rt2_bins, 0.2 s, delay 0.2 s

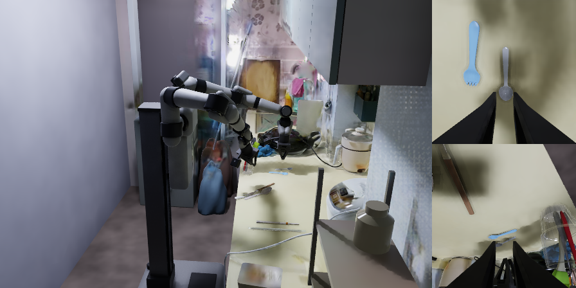R 384 50 116, 32 35 -88, -73 68 0, 19. L 548 244 79, -1 1 -100, 2 100 1, 19. Base. Camera 375 -1774 882, -9 93 -34, 100 10 0

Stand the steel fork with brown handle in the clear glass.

0 139 113 124 108 144 128 199 128 128 128 128 128 128 199 128 128 128
